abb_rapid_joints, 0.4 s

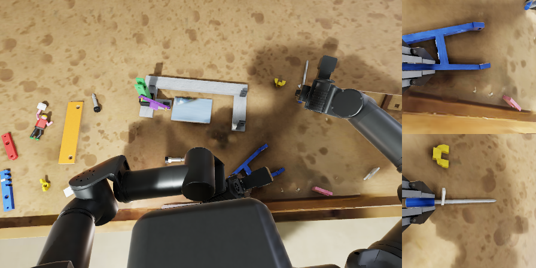R joints 136 -118 -117 -81 -112 27 -43, 524 -440 20, 46 -18 -87, -40 -92 -2, 16. L joints -42 11 -83 -111 75 66 39, 210 -164 21, 13 -50 -86, -97 -24 -1, 12. Camera 146 -2 848, 30 -4 -95, -11 -99 0
T_ROB_R: MoveAbsJ [135.5,-117.8,-116.6,-80.8,-112.2,27.3,-42.7], vmax, fine, tool0;
T_ROB_R: g_MoveTo 16.1;
T_ROB_L: MoveAbsJ [-42.4,11.5,-83.3,-110.6,74.8,66.1,38.6], vmax, fine, tool0;
T_ROB_L: g_MoveTo 11.9;

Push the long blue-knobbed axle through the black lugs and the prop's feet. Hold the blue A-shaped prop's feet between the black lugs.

T_ROB_R: MoveAbsJ [136.5,-114.1,-117.8,-87.2,-115.3,26.2,-44.9], vmax, fine, tool0;
T_ROB_R: g_MoveTo 1.0;
T_ROB_L: MoveAbsJ [-46.9,11.2,-79.2,-112.1,81.1,71.9,38.3], vmax, fine, tool0;
T_ROB_L: g_MoveTo 0.0;
